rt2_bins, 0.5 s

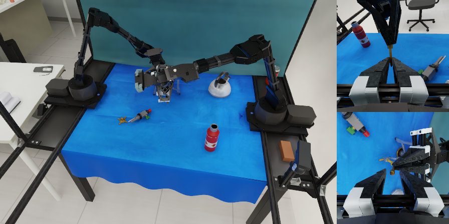R -56 42 178, 58 29 -76, 75 18 64, 28. L -17 45 152, -92 -33 -23, -29 94 -18, 4. Camera -819 -128 792, 70 13 -70, 17 -99 -1

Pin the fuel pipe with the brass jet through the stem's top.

0 130 128 127 128 128 128 123 128 128 128 128 128 128 255
